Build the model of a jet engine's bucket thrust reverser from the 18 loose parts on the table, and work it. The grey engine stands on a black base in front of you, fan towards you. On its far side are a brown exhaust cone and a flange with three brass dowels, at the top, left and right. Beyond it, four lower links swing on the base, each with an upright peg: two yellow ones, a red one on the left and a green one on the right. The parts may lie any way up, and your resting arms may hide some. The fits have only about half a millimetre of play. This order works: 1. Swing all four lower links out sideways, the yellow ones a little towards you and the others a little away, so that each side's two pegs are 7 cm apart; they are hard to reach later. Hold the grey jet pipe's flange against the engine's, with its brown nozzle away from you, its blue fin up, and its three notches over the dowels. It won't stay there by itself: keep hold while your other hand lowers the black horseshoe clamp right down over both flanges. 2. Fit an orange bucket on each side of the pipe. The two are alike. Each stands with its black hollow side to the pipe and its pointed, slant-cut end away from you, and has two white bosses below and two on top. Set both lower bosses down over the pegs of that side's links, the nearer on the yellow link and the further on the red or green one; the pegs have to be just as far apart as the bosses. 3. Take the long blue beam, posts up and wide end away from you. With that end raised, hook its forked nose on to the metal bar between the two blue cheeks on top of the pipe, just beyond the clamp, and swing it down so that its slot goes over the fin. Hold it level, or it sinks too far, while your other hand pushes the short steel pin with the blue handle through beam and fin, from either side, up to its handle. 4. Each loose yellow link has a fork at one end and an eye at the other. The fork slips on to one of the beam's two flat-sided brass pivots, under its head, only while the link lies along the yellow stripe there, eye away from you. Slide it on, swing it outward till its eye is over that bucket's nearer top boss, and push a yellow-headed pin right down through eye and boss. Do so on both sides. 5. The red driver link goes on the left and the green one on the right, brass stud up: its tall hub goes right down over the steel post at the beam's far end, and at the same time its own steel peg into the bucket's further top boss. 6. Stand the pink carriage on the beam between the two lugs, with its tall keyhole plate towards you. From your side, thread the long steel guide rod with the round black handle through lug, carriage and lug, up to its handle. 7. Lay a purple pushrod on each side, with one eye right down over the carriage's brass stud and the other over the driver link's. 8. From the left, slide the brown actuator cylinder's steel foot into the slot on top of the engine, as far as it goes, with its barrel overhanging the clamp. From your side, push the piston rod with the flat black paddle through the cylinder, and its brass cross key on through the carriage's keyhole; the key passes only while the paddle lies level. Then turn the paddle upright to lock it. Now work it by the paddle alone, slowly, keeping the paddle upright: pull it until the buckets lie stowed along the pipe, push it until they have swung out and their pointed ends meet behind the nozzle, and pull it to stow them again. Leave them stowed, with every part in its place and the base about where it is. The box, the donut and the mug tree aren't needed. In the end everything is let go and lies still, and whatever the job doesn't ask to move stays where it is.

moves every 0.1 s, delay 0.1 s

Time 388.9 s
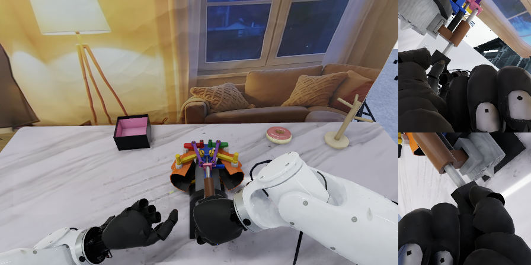C546 R507632308503586551600495502011e605588255 L481631308581540543544410502047e385588245

R501500495e509484504
R500500494e510480505
R502501494501499500493
R501500494
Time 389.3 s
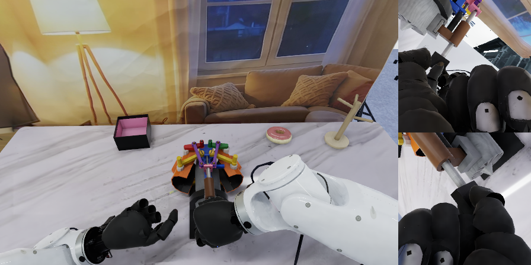C546 R507632307502586551600496502011e607585256 L481631308581540543544410502047e385588245

R500500493
R499501493e505487505
R499501493e506484506
R501500493
